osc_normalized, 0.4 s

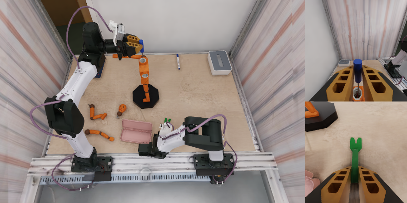R 154 -68 15, 74 -19 -65, -25 -97 -1, 13. L 387 46 432, 3 -100 2, -100 -3 -5, 15. Camera -171 4 939, 50 -1 -87, -2 -100 0

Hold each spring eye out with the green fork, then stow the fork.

[0.010, -0.054, 0.150, -0.095, 0.025, 0.018, 1.00, 0.000, 0.000, 0.000, 0.000, 0.000, 0.000, 1.00]
